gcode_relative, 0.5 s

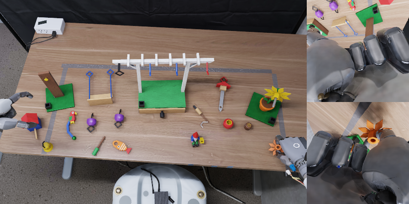R 362 -467 60, 25 -8 -96, -96 10 -26, 20, tips -44 -151 233, -42 -179 234, -20 -146 137, 1 -146 132, 19 -154 122. L 370 471 279, 16 -51 -85, 93 37 -5, 96, tips -48 118 233, -51 231 232, -8 146 136, 12 148 131, 31 153 121. Camera 26 25 1133, 43 2 -90, 5 -100 0

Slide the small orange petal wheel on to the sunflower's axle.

T1 G91 G1 X2.9 Y11.8 Z13.2 A-15.7 B-11.0 C10.2 S0.0
T2 G91 G1 X0.0 Y0.0 Z0.0 A0.0 B0.0 C0.0 S96.0
